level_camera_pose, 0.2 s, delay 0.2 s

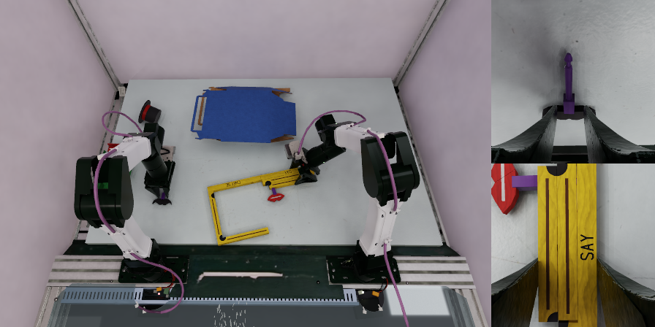R 142 920 472, -76 62 -17, -21 2 98, 55. L -301 920 412, 0 100 -1, 100 0 -7, 27. Camera 941, -2 87 49, 100 3 0
R535730368424562483479502598055 L425730353500600499600500493027

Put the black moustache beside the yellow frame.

R535730368424562483479502598014 L425729353500600499600500493000
